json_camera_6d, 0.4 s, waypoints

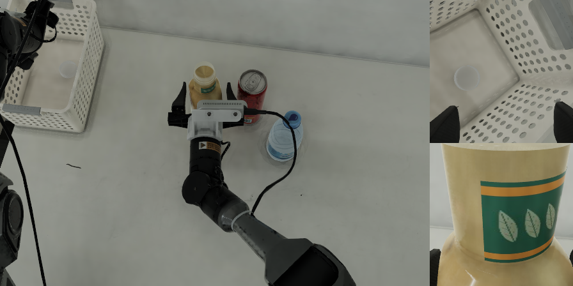R -17 -103 924, 2 -86 50, 100 3 0, 80. L -325 -198 862, -3 -21 98, 59 -80 -15, 61. Camera 931, 0 -36 -93
{"right": {"position": [-0.017, -0.103, 0.924], "rotation": [0.017, -0.504, -0.863, 1.000, 0.027, 0.004], "gripper": 0.080}, "left": {"position": [-0.325, -0.198, 0.862], "rotation": [-0.808, -0.570, -0.150, 0.588, -0.795, -0.148], "gripper": 0.061}}

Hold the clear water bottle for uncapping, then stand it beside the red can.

{"right": {"position": [-0.015, -0.054, 0.922], "rotation": [-0.015, -0.554, -0.832, 1.000, -0.006, -0.014], "gripper": 0.081}, "left": {"position": [-0.288, -0.175, 0.817], "rotation": [-0.569, -0.802, -0.179, 0.822, -0.557, -0.118], "gripper": 0.062}}
